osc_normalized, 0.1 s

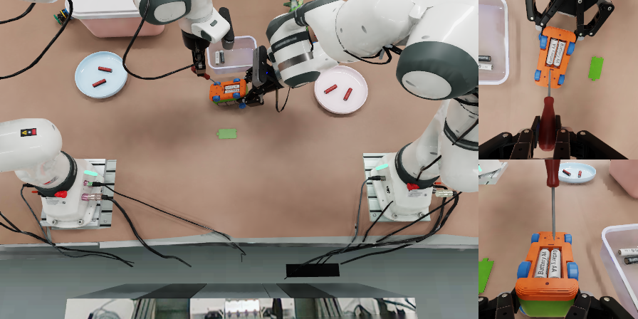R 284 -18 57, 4 74 -67, 100 -6 0, 61. L 297 102 182, -14 7 -99, -98 -14 13, 24. Camera -242 -14 1030, 28 0 -96, -2 -100 -1

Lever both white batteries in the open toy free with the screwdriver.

[0.000, 0.000, 0.000, 0.000, 0.000, 0.000, 0.52, 0.002, -0.007, -0.009, 0.000, 0.000, 0.000, 0.99]
